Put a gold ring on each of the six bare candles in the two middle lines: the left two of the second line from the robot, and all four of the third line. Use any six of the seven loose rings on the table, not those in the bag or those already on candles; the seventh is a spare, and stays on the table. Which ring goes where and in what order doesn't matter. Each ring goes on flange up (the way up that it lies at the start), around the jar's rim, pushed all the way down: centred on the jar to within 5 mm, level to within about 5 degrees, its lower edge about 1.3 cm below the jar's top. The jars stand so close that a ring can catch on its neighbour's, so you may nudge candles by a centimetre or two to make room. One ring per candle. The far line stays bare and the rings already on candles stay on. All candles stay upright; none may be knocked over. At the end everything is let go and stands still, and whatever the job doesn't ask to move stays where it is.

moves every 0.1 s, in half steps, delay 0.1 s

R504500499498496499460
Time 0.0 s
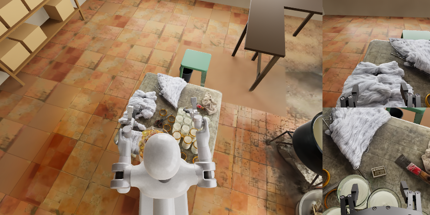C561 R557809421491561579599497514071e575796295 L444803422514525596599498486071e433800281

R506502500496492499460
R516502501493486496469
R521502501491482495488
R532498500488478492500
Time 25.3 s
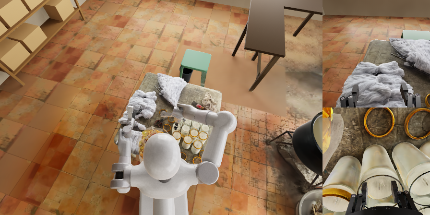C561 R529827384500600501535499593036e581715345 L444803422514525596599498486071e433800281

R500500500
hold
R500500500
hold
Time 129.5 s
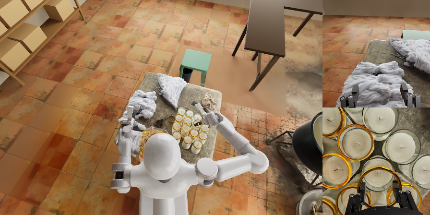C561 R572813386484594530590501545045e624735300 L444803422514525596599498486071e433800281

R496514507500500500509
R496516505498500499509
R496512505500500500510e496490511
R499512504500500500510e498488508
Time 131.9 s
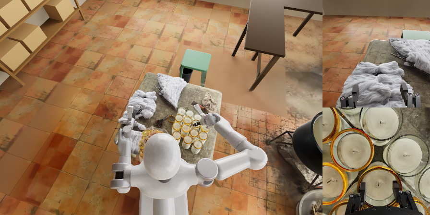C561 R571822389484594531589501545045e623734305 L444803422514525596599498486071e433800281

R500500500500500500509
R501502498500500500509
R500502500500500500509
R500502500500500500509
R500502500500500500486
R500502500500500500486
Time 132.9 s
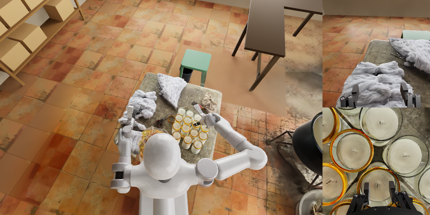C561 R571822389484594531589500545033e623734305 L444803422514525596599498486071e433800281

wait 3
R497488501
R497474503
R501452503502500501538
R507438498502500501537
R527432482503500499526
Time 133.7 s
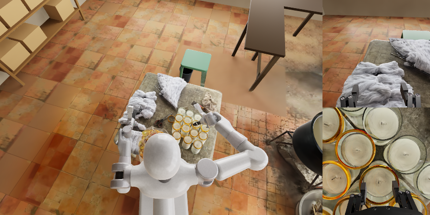C561 R571817388483594530589501545053e623733303 L444803422514525596599498486071e433800281

R540430467503500499508
R546444462
R540460469
R533472471
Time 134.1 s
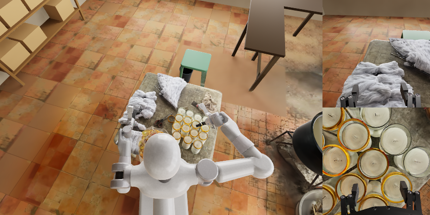C561 R578806381484594531589501546070e626730293 L444803422514525596599498486071e433800281

R520482483
R517486487
R515488486
R517488487
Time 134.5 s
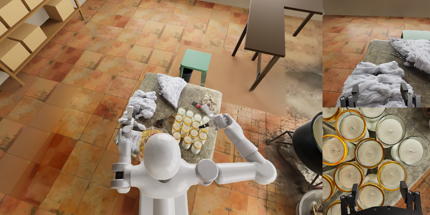C561 R582803377484594531589501545070e627729286 L444803422514525596599498486071e433800281

R514488490
R511490491
R508492496
R508494496
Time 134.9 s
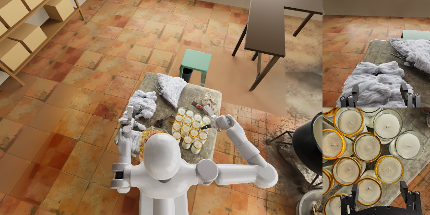C561 R584801375484594531589501545070e628728283 L444803422514525596599498486071e433800281

R508492494
R511492491
R508492494
R503496499
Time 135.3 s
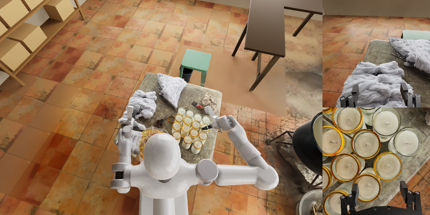C561 R586801373484594531589501545070e628728280 L444803422514525596599498486071e433800281

R499496502
hold
hold
hold
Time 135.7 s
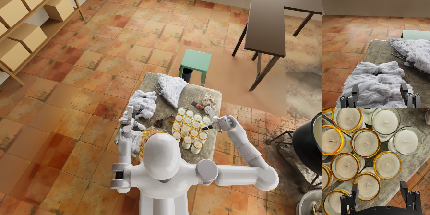C561 R586800373484594531589501545070e628728280 L444803422514525596599498486071e433800281

hold
hold
hold
hold
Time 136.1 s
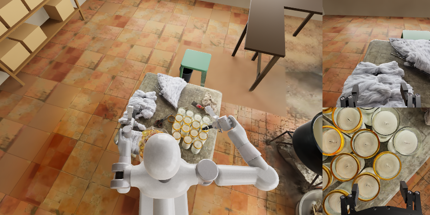C561 R586800373484594531589500545070e628728280 L444803422514525596599498486071e433800281

hold
hold
hold
hold
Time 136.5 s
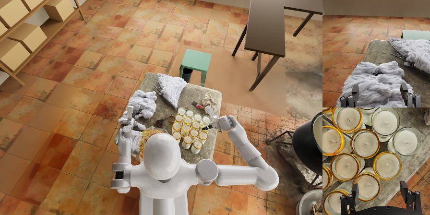C561 R586800373484594531589500545070e628728280 L444803422514525596599498486071e433800281

done
